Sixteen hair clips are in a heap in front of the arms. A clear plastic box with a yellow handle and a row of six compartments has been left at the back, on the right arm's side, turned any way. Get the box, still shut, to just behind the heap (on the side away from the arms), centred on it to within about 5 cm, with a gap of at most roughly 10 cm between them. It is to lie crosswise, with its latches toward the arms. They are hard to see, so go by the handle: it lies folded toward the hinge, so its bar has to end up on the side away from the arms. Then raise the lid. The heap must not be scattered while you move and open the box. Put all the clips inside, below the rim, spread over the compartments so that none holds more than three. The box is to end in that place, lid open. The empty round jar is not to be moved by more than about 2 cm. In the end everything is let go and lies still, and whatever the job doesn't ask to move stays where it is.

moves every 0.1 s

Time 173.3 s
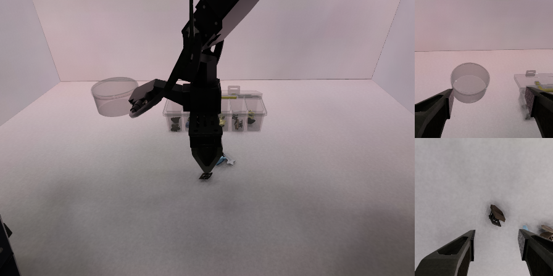C536 R498576337501600501498499600039 L436503351514540591599488490069

R496531500
R498528500
R499523501
R500521501
R499515501
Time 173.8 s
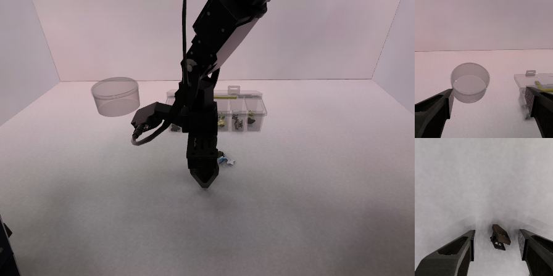C536 R498585337501600501499499600039 L436503351514540591599488490069

R500509501
R500506501499500500494
R500506500499500500494
R501506500499500500488
R501506501500500499488
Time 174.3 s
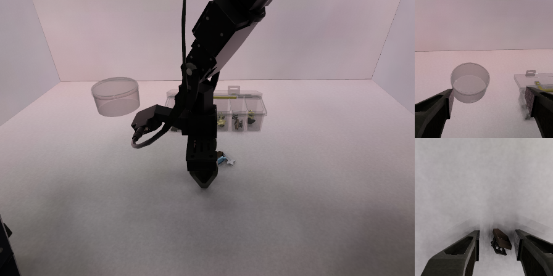C536 R497586336500600501499499600029 L436503351514540591599488490069

R501505501500500499488
R501503501500500499488
R501503500499500500488
R501502500499500500494
R501502500500500500494
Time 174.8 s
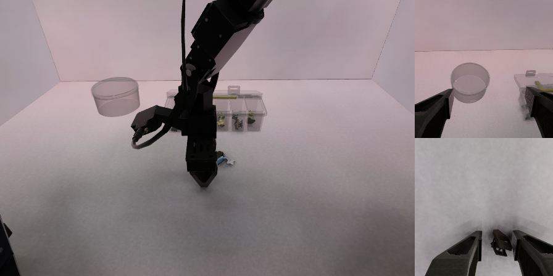C536 R497586337501600501499499600026 L436503351514540591599488490069

R501485500500500500494
R501468500500500500504
R501454501
R499446502
R498462501
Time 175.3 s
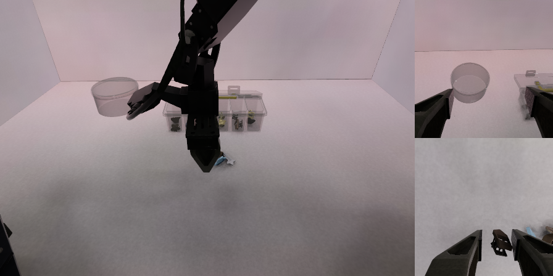C536 R498574336503600500499501600026 L436503351514540591599488490069

R497478502
R497488502
R496490503
R496492502
R498496501
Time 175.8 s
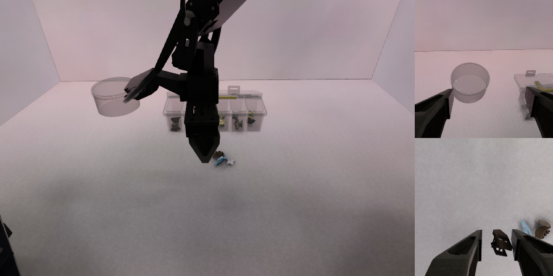C536 R498570337501600500499500600026 L436503351514540591599488490069

hold
hold
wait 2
R497499514
R494498530
R496501539
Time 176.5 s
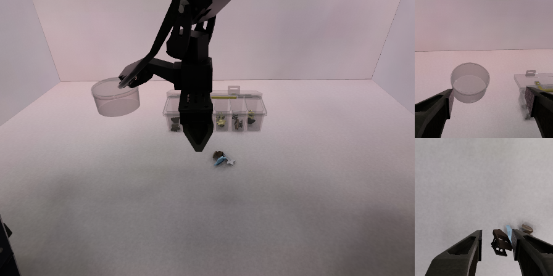C536 R495567343499600502498498600026 L436503351514540591599488490069

R498505542499503498500
R498506542499503498500
R496507541
R496506541
R496506541
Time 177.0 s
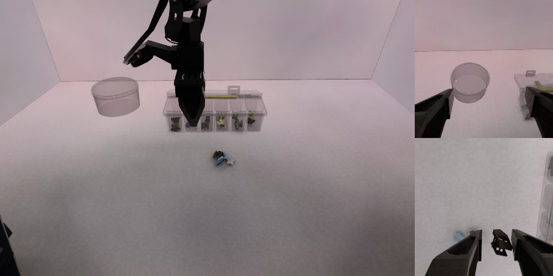C536 R492566361500600502499498600026 L436503351514540591599488490069

R496506541
R497506541
R496505541
R497505538
R498513529
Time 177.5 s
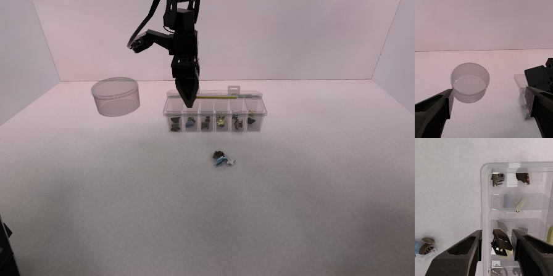C536 R489566379501600502500498600026 L436503351514540591599488490069

R499523519
R500531509
R501533503
R502523502499501499514
R503514502499502500505
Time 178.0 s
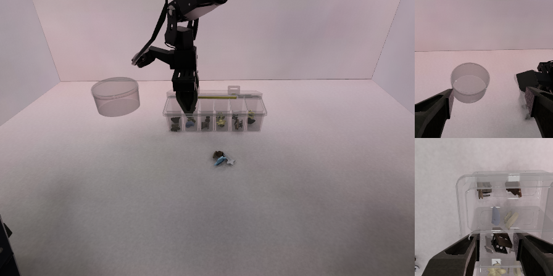C536 R489575382501600502500498600032 L436503351514540591599488490069

R503508502
R504506502
R504507500
R505507500
R503506500
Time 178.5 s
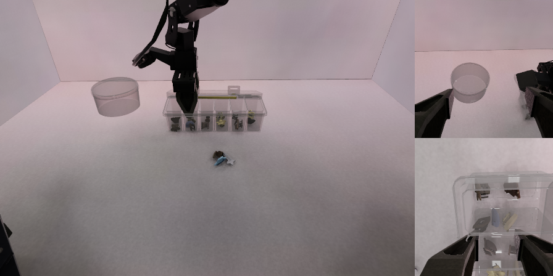C536 R489576382500600502501498600031 L436503351514540591599488490069

R504487497
R505468493
R510468481500492500500
R513473472501485501500
R508484479502488501500
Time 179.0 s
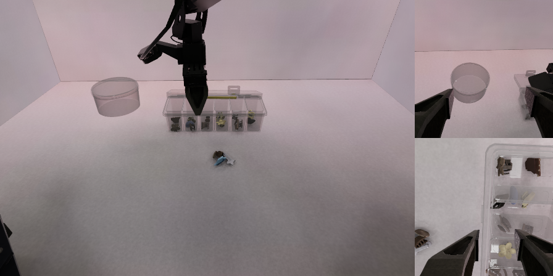C536 R494570376502600499492501600031 L436503351514540591599488490069

R507489474501487501500
R511492468501484501500
R511491466501484501500
R512492465502484501506
R513493464501483501506
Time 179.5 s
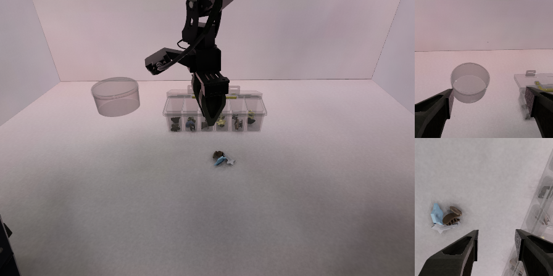C536 R500570364502600500471501596034 L436503351514540591599488490069

R512494466501484501500
R508495476501489501500
R506495480501491501500
R506496481501491500500
R506496481501491500500
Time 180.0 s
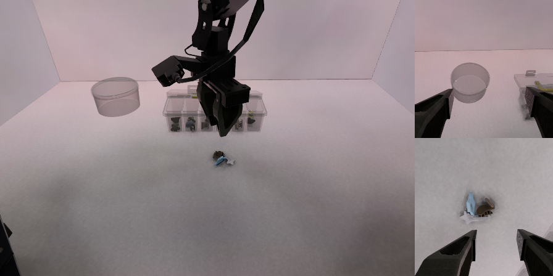C536 R505569355501600500457500590036 L436503351514540591599488490069

R505497483501492500500
R504497485500494500500
R503497488500494500500
R503496488500494500500
R503497489500495500500
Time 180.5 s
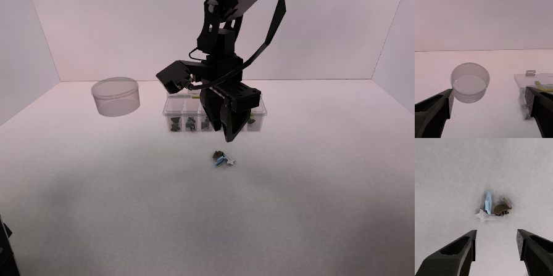C536 R507569350501600500450500587036 L436503351514540591599488490069

R502497488501495501500
R502497490501495501500
R501498492500496500500
R499498494
R500498495
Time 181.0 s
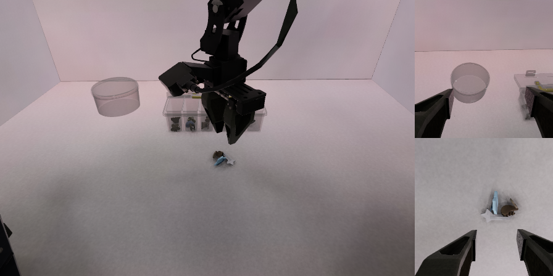C536 R507569349501600501448500585036 L436503351514540591599488490069

R499498496
R499498495
R499498497
R499499497
hold
hold
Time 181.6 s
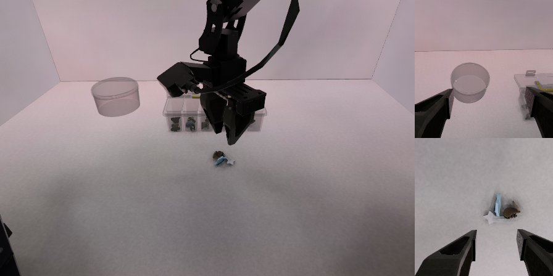C536 R507568347501600501446500584036 L436503351514540591599488490069

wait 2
R494512496
R487525490
R486530487
R492533490499501499496
R497535494
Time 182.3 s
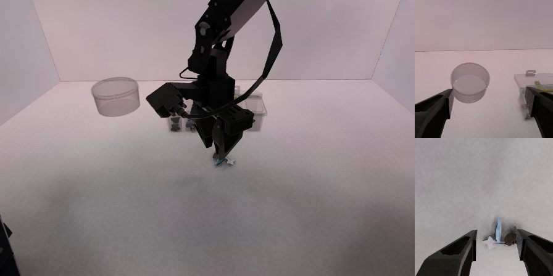C536 R502576345499600502446498584034 L436503351514540591599488490069

R501533498
R501529498
R504523498
R506518501
R509512503
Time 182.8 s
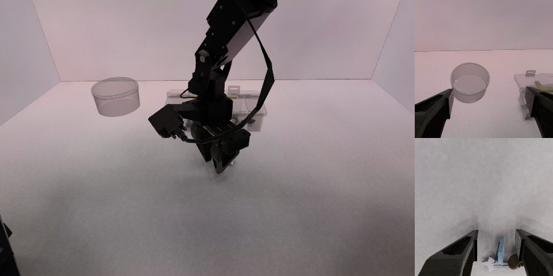C536 R502584344499600502446498584033 L436503351514540591599488490069

R514510505
R513509504
R510507503
R506508501
R505511499
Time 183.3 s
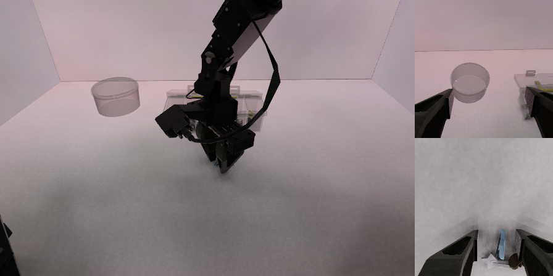C536 R504585346499600502446498584033 L436503351514540591599488490069

R506510500
R505509500
R505508500499500498494
R505508500499500498494
R505508500499501499488
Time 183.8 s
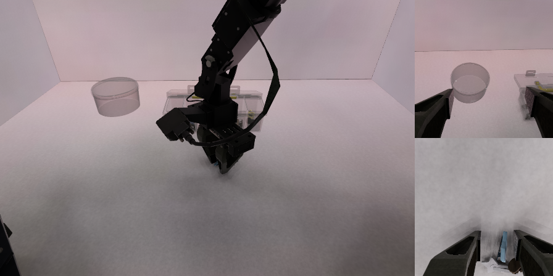C536 R504586346500600502446499584026 L436503351514540591599488490069

R504506501499501499488
R502502501500500500488
R501501500500500500490
R502502500500500499492
R501501500500500500492
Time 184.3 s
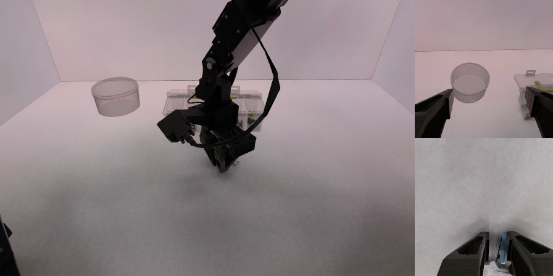C536 R505587346500600501446499584014 L436503351514540591599488490069

R501501500500500500495
R501501500500501500495
R501484500500500500504
R501467500
R500451501
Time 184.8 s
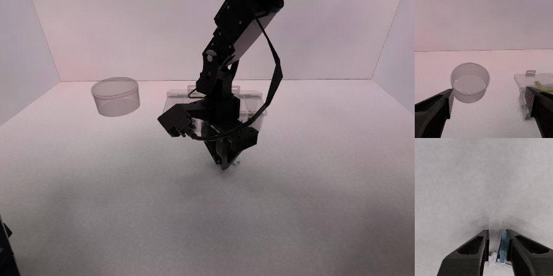C536 R506582345502600500446501584014 L436503351514540591599488490069

R498444502
R497461501
R497478502
R495488502
R495490502
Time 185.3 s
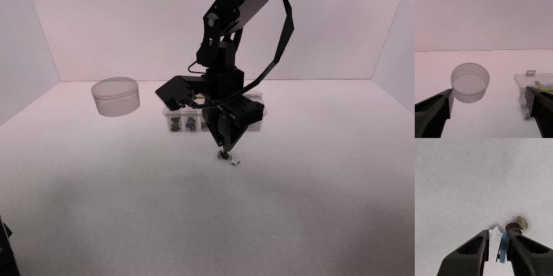C536 R507572345502600500446501584014 L436503351514540591599488490069

R496491503
R495490503
R496492502
R496495501
R498498501
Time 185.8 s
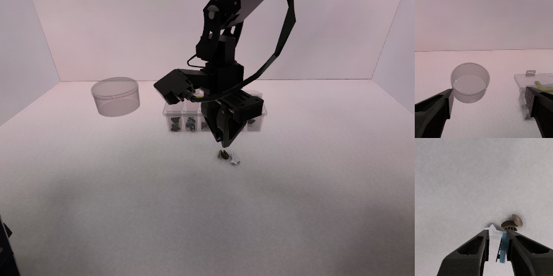C536 R506570346501600501446499584014 L436503351514540591599488490069

R498499501
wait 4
R491499511500506500500
R483499523499511499500
R482502527499513499500
R483505529498514498500
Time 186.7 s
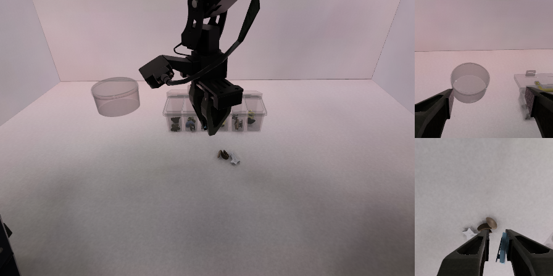C536 R499567353500600502455498589014 L436503351514540591599488490069

R482505533499516499500
R484505530499515499500
R483505531499515499500
R482504532498515499500
R483504531499514499500
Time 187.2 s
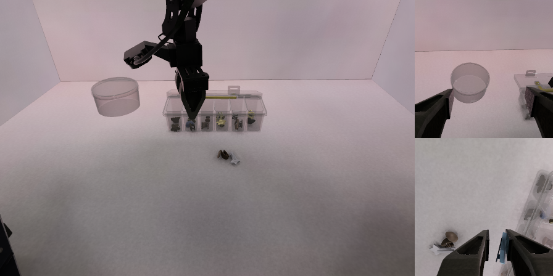C536 R490567367500600502476498597014 L436503351514540591599488490069

R483503531499515499500
R481503533499515499500
R484503531499514499500
R486505527499513499500
R488508524499512499500
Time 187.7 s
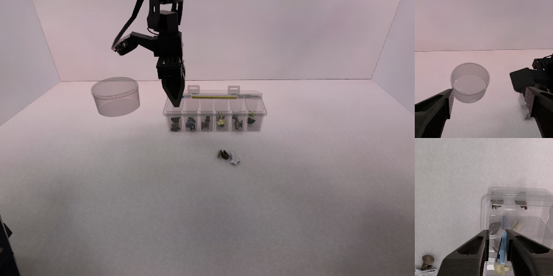C536 R481567379501600501495499600014 L436503351514540591599488490069

R493516517499508500500
R498523509500504500500
R501529505
R501529503
R503521502500502499514
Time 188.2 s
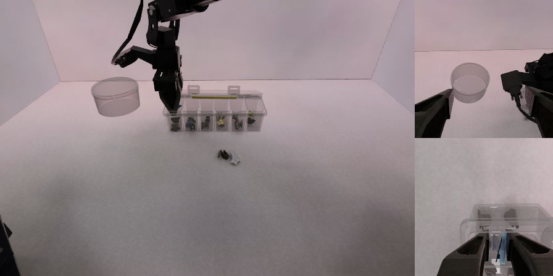C536 R479575382501600501499499600016 L436503351514540591599488490069

R504512502499502499505
R504508501
R503505502
R503504502
R503504502
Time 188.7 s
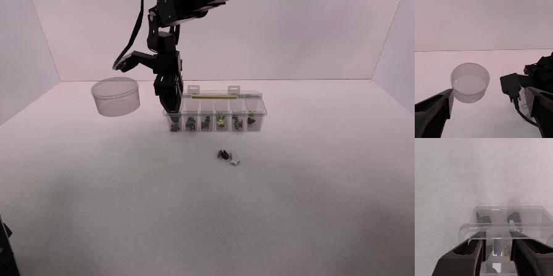C536 R480577382501600501500499600019 L436503351514540591599488490069

R502503502
R503482500
R505461497
R513462486501497500508
R521471477501494501508
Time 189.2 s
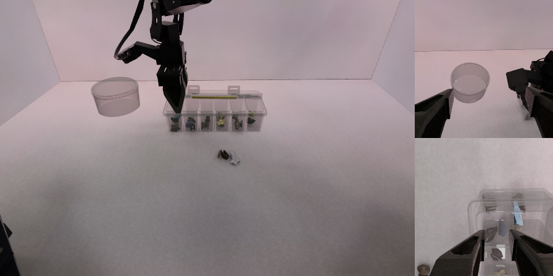C536 R484571379503600499500501600024 L436503351514540591599488490069

R522484476502493501505
R525490475501492501509
R527492472501492501509
R528492473501492501505
R528493472501492501510
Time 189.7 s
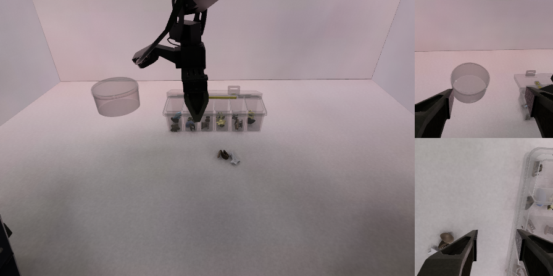C536 R495569368502600500489500599036 L436503351514540591599488490069

R529495472501493501509
R527496474501493501505
R519497482500495500500
R516497484500496500509
R516497484500496500509
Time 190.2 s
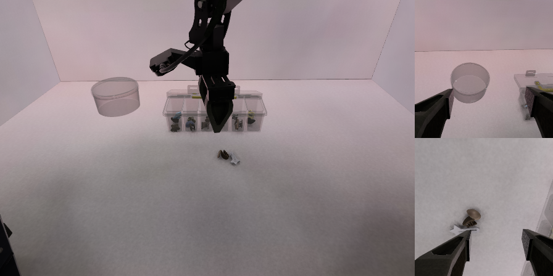C536 R503569359501600500482500598049 L436503351514540591599488490069

R515497485501495500505
R513497488501496500500
R511499489500496500500
R510498491500497500500
R509499491
